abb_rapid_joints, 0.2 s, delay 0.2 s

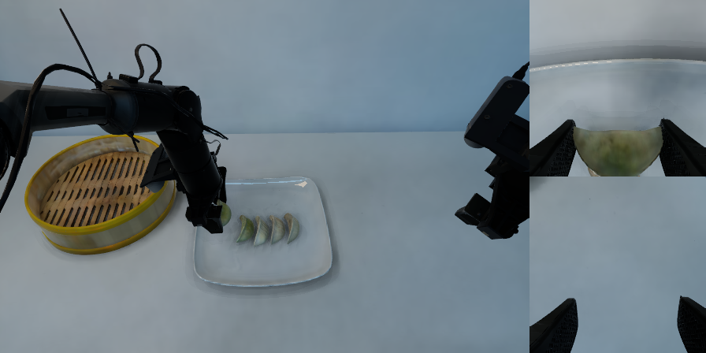R joints -1 62 -42 1 42 -49, 267 -291 185, 53 1 -85, 64 -66 39, 70. L joints -27 117 -83 -12 54 -108, 354 76 54, 1 -16 -99, 100 -4 2, 56. Camera -27 -13 513, 72 0 -70, -1 -100 -2
T_ROB_R: MoveAbsJ [-0.9,61.9,-41.8,0.6,42.0,-49.3], vmax, fine, tool0;
T_ROB_R: g_MoveTo 69.5;
T_ROB_L: MoveAbsJ [-26.5,117.3,-82.8,-12.1,53.5,-108.5], vmax, fine, tool0;
T_ROB_L: g_MoveTo 56.2;

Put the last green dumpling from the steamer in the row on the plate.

T_ROB_R: g_MoveTo 69.8;
T_ROB_L: MoveAbsJ [-26.8,118.4,-81.5,-12.2,52.3,-109.0], vmax, fine, tool0;
T_ROB_L: g_MoveTo 51.0;
